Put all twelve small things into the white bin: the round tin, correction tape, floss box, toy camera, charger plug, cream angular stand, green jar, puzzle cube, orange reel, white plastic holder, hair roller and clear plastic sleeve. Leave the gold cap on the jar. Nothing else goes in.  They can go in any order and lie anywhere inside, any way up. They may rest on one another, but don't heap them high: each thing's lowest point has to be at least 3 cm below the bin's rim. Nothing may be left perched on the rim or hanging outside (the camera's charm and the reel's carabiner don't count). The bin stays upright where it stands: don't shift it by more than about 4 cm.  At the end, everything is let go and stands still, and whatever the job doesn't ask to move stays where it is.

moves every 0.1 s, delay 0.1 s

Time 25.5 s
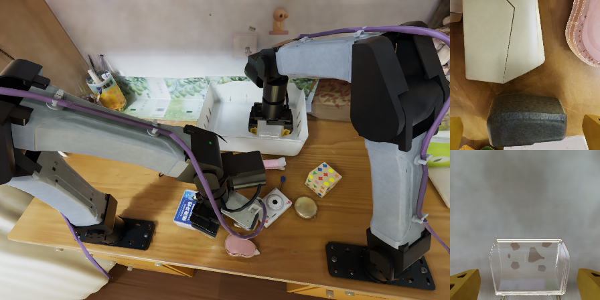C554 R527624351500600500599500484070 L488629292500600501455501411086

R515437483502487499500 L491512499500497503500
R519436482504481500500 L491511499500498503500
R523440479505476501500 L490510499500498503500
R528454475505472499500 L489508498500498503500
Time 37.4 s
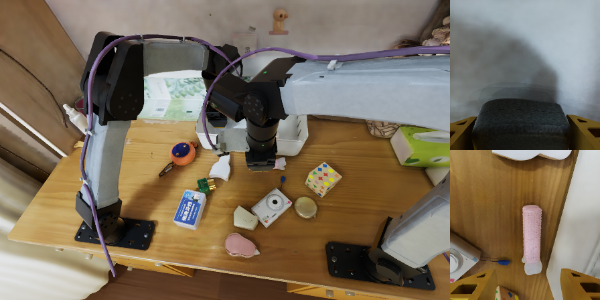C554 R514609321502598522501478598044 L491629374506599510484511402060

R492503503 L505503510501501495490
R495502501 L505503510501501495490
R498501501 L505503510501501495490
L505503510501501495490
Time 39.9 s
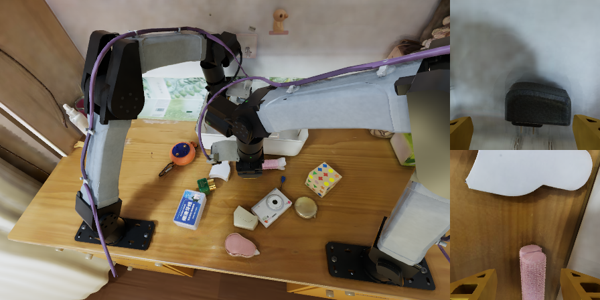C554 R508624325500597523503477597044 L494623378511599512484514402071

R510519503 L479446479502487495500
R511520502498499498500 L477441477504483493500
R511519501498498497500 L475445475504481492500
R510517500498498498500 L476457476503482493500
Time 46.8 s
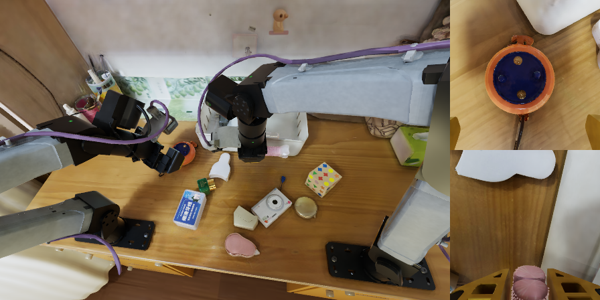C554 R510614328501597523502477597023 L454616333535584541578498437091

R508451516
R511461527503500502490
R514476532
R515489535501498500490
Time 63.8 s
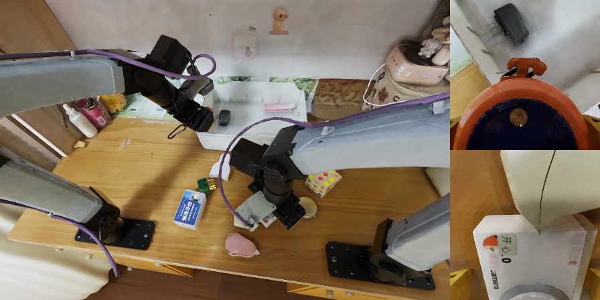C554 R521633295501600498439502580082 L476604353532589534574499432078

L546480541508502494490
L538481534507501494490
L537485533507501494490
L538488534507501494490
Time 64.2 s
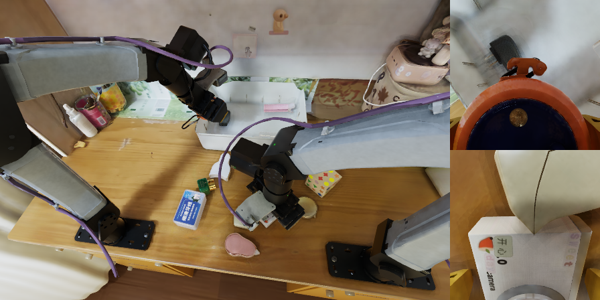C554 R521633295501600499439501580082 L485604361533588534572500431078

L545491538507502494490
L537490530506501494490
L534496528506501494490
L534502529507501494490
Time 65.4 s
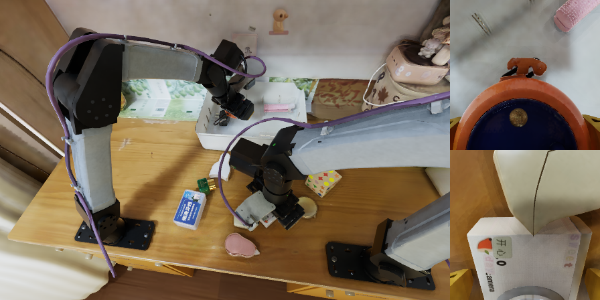C554 R521634295501600499439501580082 L505622377533589532570500428078

L522501518507501493490
L520499516507501493490
L519499515507501494490
L517502513507501494490
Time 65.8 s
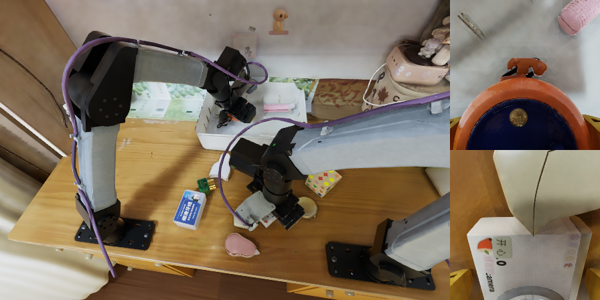C554 R521634295501600499439501580082 L507626379534588533570500428078

L515505510505501495490
L513506508505501496490
L512507507504501496490
L511508506504501497490
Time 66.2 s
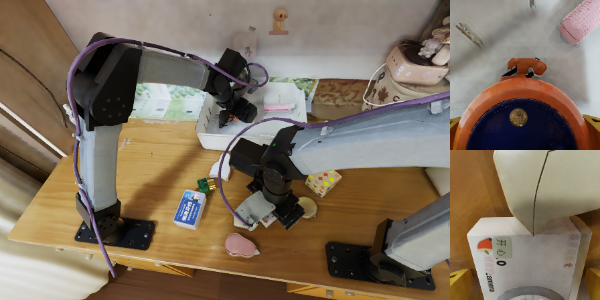C554 R521634295501600499439501580082 L508628380536587535570500428078

L511508506504501497490
L511505506504501497490
L511502506504501497490
L511500506504501496490
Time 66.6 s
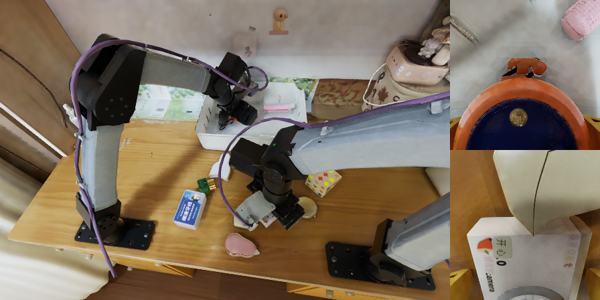C554 R521634295501600499439501580082 L508630380536587535569500428078

L510500506503501497490
L510500506503501497490
L510500506503501497490
L510500506503501497490
L510500506503501497490
L510500506503501497490
L510500506503501497490
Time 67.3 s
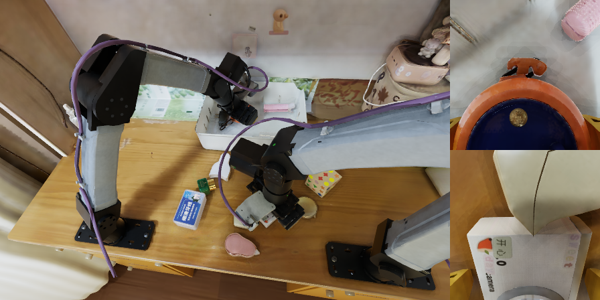C554 R521634295501600499439501580082 L509630380536586535569500428078

L509499506503501497490
L507498504503501498490
L505497503
L504498502
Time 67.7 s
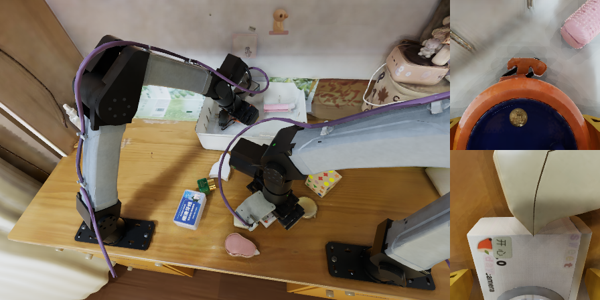C554 R521634295501600499439501580082 L510631381538585536569500428078

L503497502
L503497502
L503497502
L503498502
L502498502
L502497502
L502498502
L502498502
L502498502
L502498502
L502498502
R500500500500500500460 L502498502500500499514
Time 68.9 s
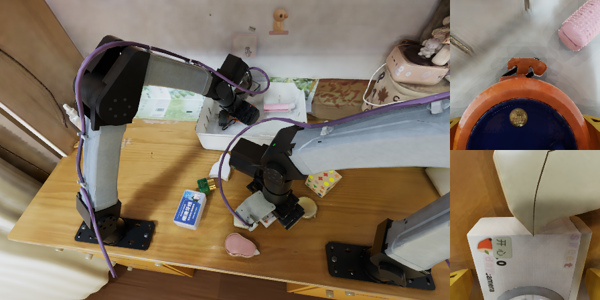C554 R521634295501600499439501580082 L510631381538585537569500428078

R500500500500500500460 L501498502500500499513
R500500500500500500460 L501498502500500500512
R500500500500500499460 L501498501
R500500500500500499460
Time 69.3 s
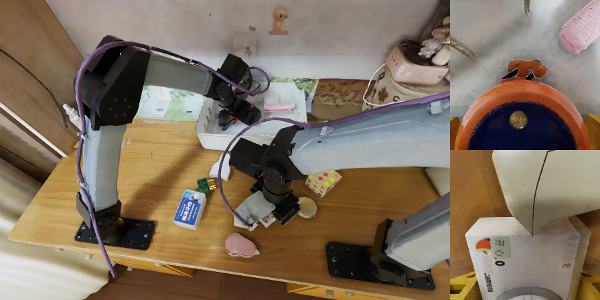C554 R521634295501600499439501580057 L511631381539584537569500428089

R500500500500500500460
L500491501
L500483501
R500493500 L498470499
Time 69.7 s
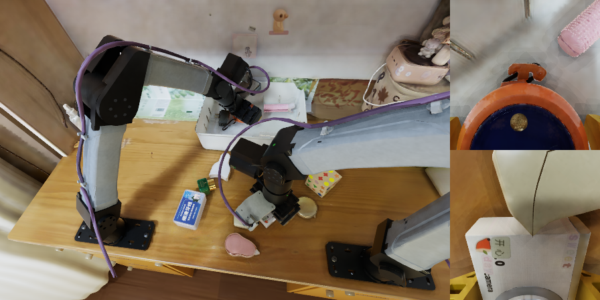C554 R521634295501600499439501580057 L511630382539584537569500428090

R500487500 L495461495
R500484500 L493461493
R500468502 L478450485497498502500
R500452504 L464440477497497501500
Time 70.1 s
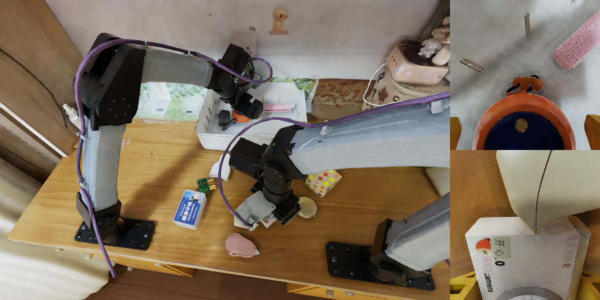C554 R521633295501600498439502580057 L512625383539584537569500428090

R501436516502502501490 L451435469496495502500
R505427525503504502490 L442440462494494502500
R511434529502505500490 L439463462491493504500
R516444526501504499490 L440484461489493505500
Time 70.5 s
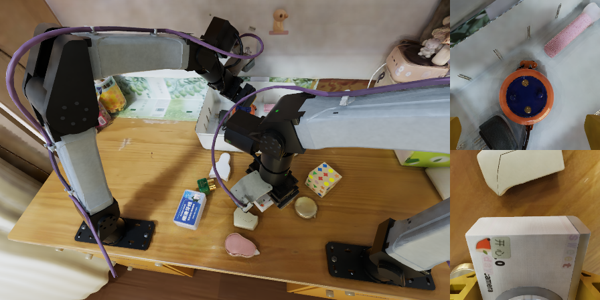C554 R518620300498600500442499581057 L505605377540583539570500428090

R518453521500502497490 L444497460488493506500
R516466512499500497490 L458502467489494505500
R514476519500501497490 L460498467491494503500
R514486527500503497490 L459496466492493502500
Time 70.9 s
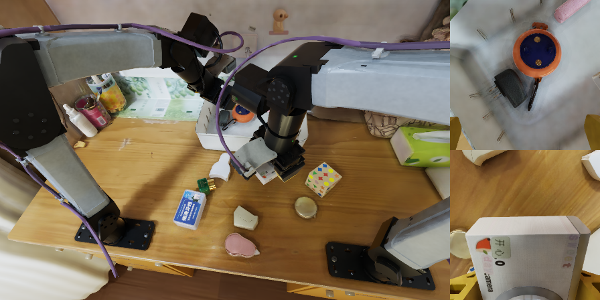C554 R520604311496600503447495585057 L491601369534587536574499432090

R513487538501505498490 L453497460491492503500
R509488531502503499490 L461495467493493502500
R508489531502502500490 L463498466493493503500
R508491533502503500490 L462502462492492503500
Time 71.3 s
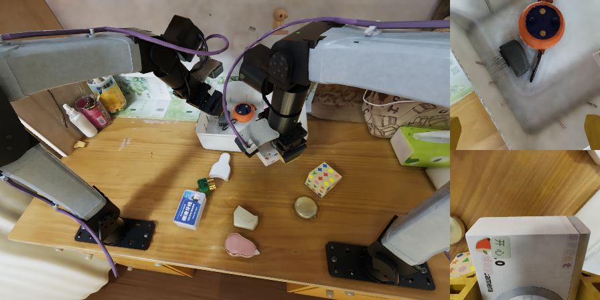C554 R524602321497600503453496588057 L482599361532588535576498435090

R508492541503504500490 L457505456490491504500
R507492533502504500490 L463503463492492504500
R506492533503503501490 L465504463492492504500
R506491536503503502490 L466508459492491505500
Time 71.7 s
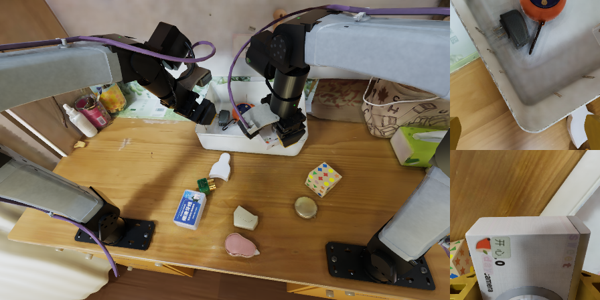C554 R526602332497600505459494591057 L475599352530590533579496439090

R507492544504505502490 L462512452491490506500
R506493535503504501490 L468509459492491505500
R505495533502504502490 L473509457492491505500
R504495535503504502490 L475513454492491505500
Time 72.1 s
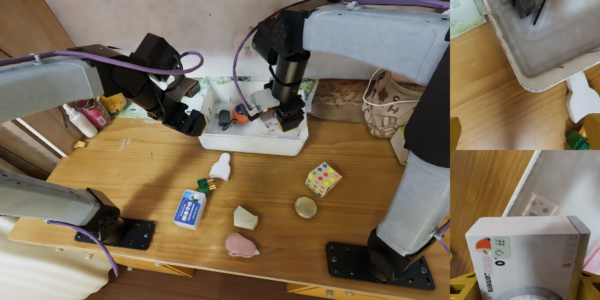C554 R528602344496600507465492593057 L468600343526591531583495445090

R504495543503505503490 L473517447491490506500
R506495533502504502490 L474513457492491506500
R506498532501504502490 L478513458492490506500
R504500532501504503490 L480515456492489507500
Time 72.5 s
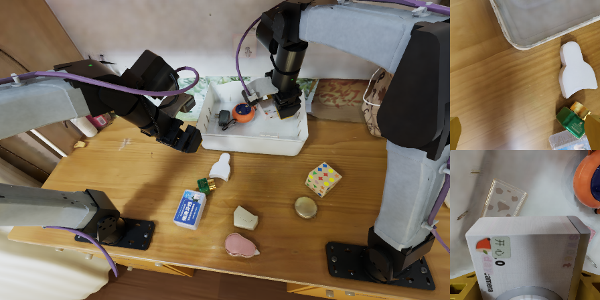C554 R530603356495599511471488595057 L466603332524593528586494449090

R503502540502505504490 L480520447491488508500
R504502530501504503490 L478515458493488507500
R504512519500502502490 L480515461494487507500
R501521510500501502490 L482516460494486508500
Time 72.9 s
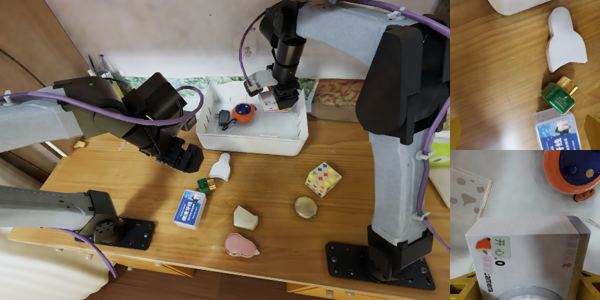C554 R532606367495599512477487596057 L466606320521595524588493452090

R499529511501501503490 L485519453494487509500
R497537510501500503490 L486519454494486509500
R497535511502500503490 L485517462496484509500
R496530511503500503490 L484516471497484510500
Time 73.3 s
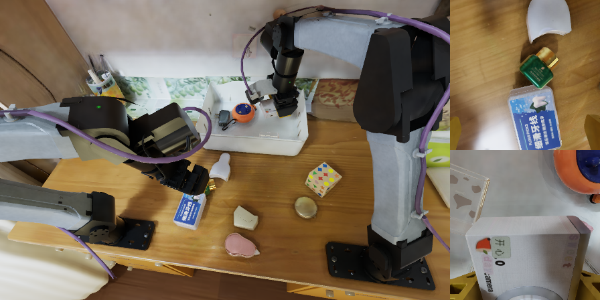C554 R533615367495599510477490597057 L470609306519596520589492456090

R496519511504500504490 L480515482498486510500
R496515510504500504490 L480512487499488509500
R496513509503500503490 L480510490499490509500
R497512508503500503490 L481510489499492509500
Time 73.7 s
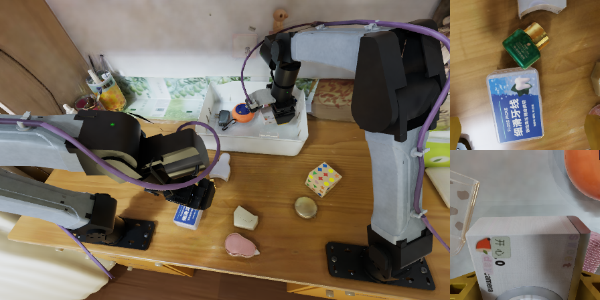C554 R533622368495599511477489597057 L471612298516597519593492464090

R497511507502500503490 L481510491500493509500
R498512505502500503490 L481508493500494509500
R498509505 L481506496501494508500
R498509505 L481506497501495508500
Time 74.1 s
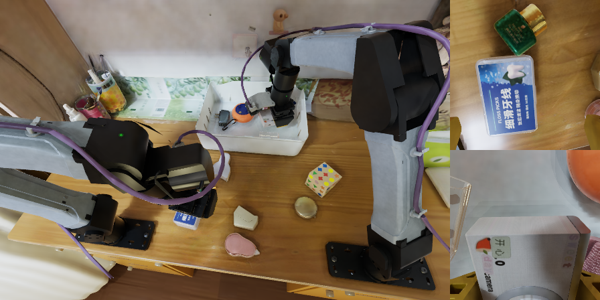C554 R533626368495599512478487597057 L472614295513598517594493467090

R498507506 L483505497501495507500
R498509506 L484505496501496508500
R498508504 L483504498501496507500
R498507504 L483502500502497507500
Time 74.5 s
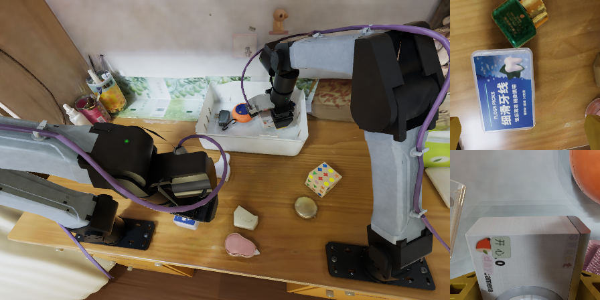C554 R533627369494599513478486597057 L472615293512598517595494469090

R498504504 L483500502502497506500
R498503504 L483500503502497506500
R499503503 L483501504502497506500
R499503503 L483500504502498506500
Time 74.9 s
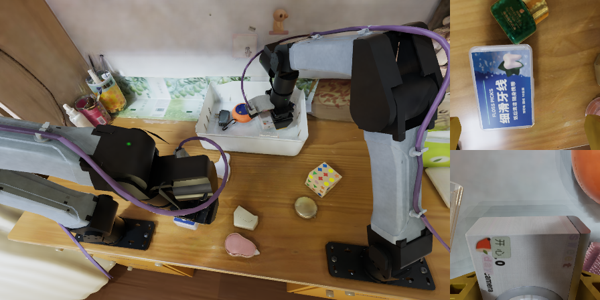C554 R533628369494599513478486596057 L472616292511598517595494470090

R499503503 L483500504502498506500
R498503503 L483500504502498506500
R499503503 L483500504502498506500
R499503503 L483501504502498506500
R499503503 L483500504502498506500
R499503503 L483500503502498506500
R499503503 L483501503502498506500
R499502502 L483501503502498506500
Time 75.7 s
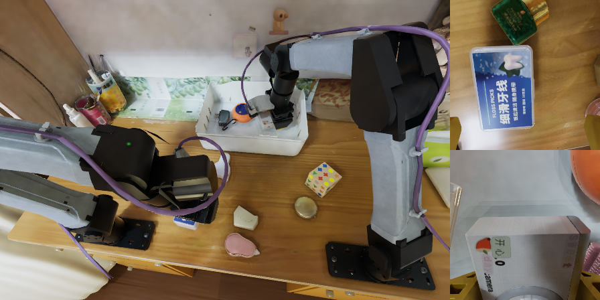C554 R532628369493599513478486596057 L472616292511598517595494471090

R499502501 L483501503501499506500
L483501502501499506500
L483501502501499506500
L483501502501499506500
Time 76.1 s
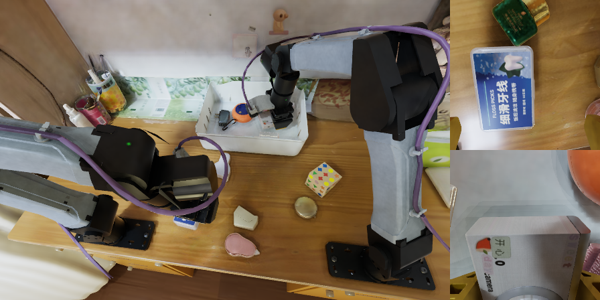C554 R533629369492599513478486597057 L472616292511598517596494471090

L483501502501499506500
L483501502501499506500
L485501502501499506500
L488500502501499504500
L492500502
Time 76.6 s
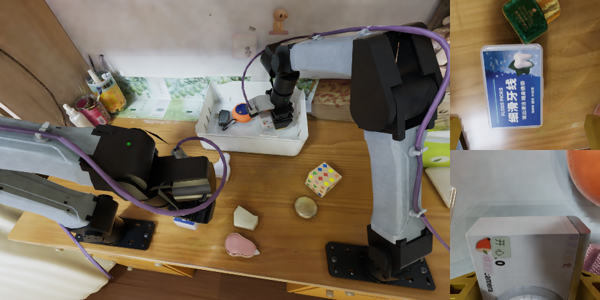C554 R532629370492599513478486597057 L470616293507598518596498471090

L494500501
L495500501
L495500501
R500500500500500499514 L496506503
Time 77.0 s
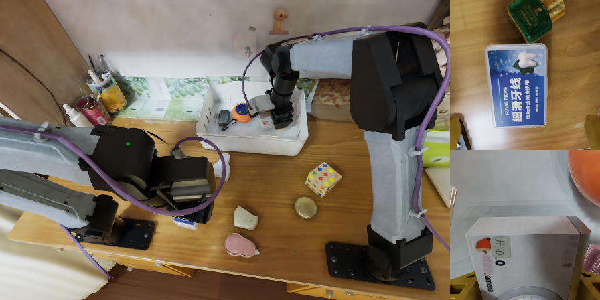C554 R532629370492599513478486596057 L469616293507598518596499471090

R500500500500500500513 L496512505500498501500
R500500500500500500512 L497521506
L502527509
R500492500 L506529509
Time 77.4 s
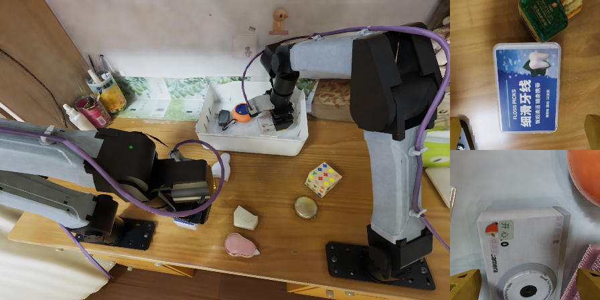C554 R532629370492599513478485596068 L467618293504598518596501472090

R500484500 L509528508
R501469498500501500500 L511523507501501497500
R501455496500502500500 L511519506501501496500
R502454495 L510514505501501496500
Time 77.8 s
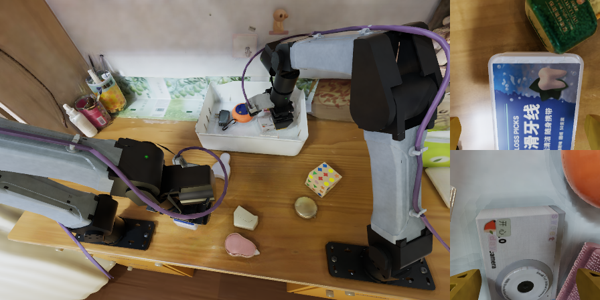C554 R532627370492599513478485596068 L467627295502598518597502474090

R507452483499508501500 L508511505500501497500
R512451472499513502500 L507509505
R515448466499517503500 L506509504
R517446461499520504500 L504508503
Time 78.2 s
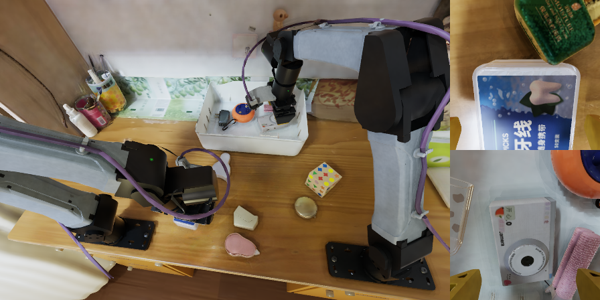C554 R533619367492599512483486598068 L468629296504598518597501474090

R518449460499522504500 L503506502
R518458462498521504500 L502505502
R519465458497523504500 L502505502
R520471455497525504500 L502505502
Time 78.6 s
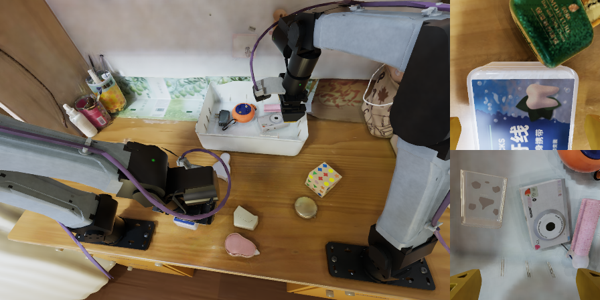C554 R537607358491599514500486599068 L469630296505598518597500474090

R517476462497521504500 L502505502
R517479462498523504500 L501505502
R518483461499525505500 L501505502
R516487466499521504500 L501504502
